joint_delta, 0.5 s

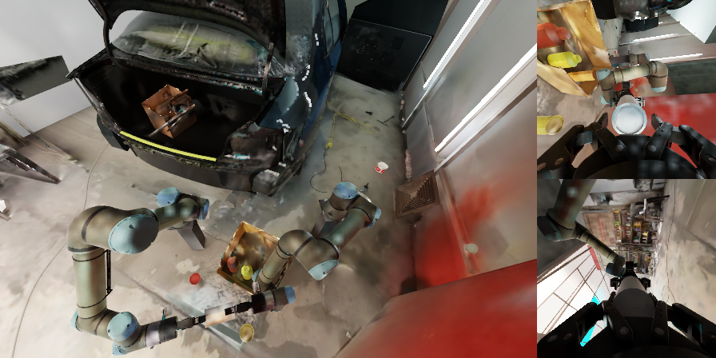R joints -144 -9 72 -255 -115 -98, -496 170 486, -18 97 17, 4 18 -98, 65. L joints 253 -49 101 -70 -29 -70, -512 250 499, 19 -97 -14, -5 -15 99, 87. Camera -578 33 1508, 63 -8 -77, -7 -100 4

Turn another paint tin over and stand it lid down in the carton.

R499493510508501503460 L460504476540462478501
